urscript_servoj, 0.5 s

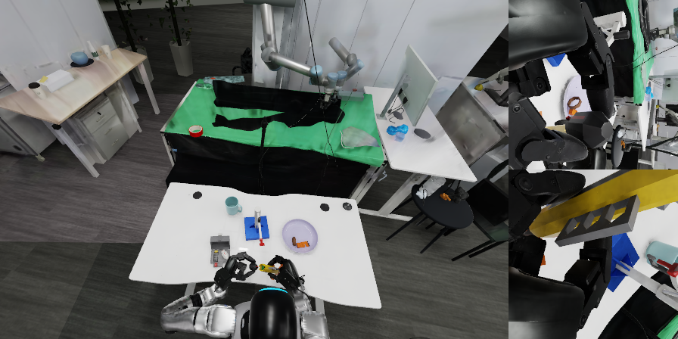R joints 16 -13 17 -32 -22 23 9, 222 -20 144, 4 91 -40, 99 3 16, 27, tips -9 67 131, -8 103 129, -48 45 62. L joints -2 68 -52 -35 -42 -22 36, 198 52 244, 2 -100 -1, -98 -2 -21, 27, tips 5 -71 131, 6 -103 130, -40 -46 63. Camera -86 56 1163, 66 2 -75, 5 -100 2
servoj([0.2740, -0.2271, 0.3033, -0.5586, -0.3895, 0.4097, 0.1564]) # right
rq_move(189) # right
set_thumb([-0.009, 0.067, 0.131]) # right
set_index([-0.008, 0.103, 0.129]) # right
set_middle([-0.048, 0.045, 0.062]) # right
servoj([-0.0350, 1.1878, -0.9145, -0.6139, -0.7380, -0.3878, 0.6316]) # left
rq_move(186) # left
set_thumb([0.005, -0.071, 0.131]) # left
set_index([0.006, -0.103, 0.130]) # left
set_middle([-0.040, -0.046, 0.063]) # left

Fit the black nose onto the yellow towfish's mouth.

rq_move(255) # right
set_index([-0.008, 0.104, 0.129]) # right
servoj([-0.0482, 1.0230, -0.9767, -0.6594, -0.6738, -0.3159, 0.7167]) # left
rq_move(255) # left
